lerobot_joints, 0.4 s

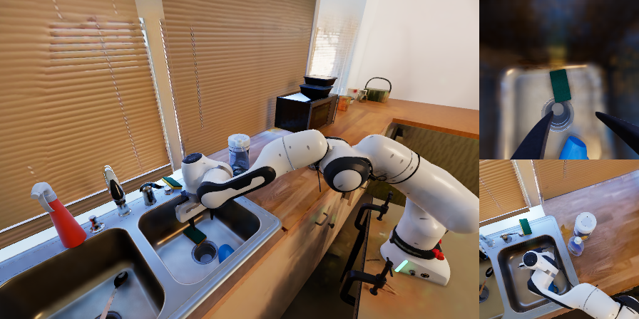R joints 22 59 2 -56 -4 117 86, 730 295 180, 4 -5 -100, -24 -97 4, 81. Camera 250 736 855, 48 -73 -49, -84 -54 -1
{"j1.pos": 21.9, "j2.pos": 59.3, "j3.pos": 2.4, "j4.pos": -55.9, "j5.pos": -4.4, "j6.pos": 116.6, "j7.pos": 86.1, "grip.pos": 99}

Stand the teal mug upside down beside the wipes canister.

{"j1.pos": 21.2, "j2.pos": 60.4, "j3.pos": 4.9, "j4.pos": -50.9, "j5.pos": 6.1, "j6.pos": 93.4, "j7.pos": 104.4, "grip.pos": 99}
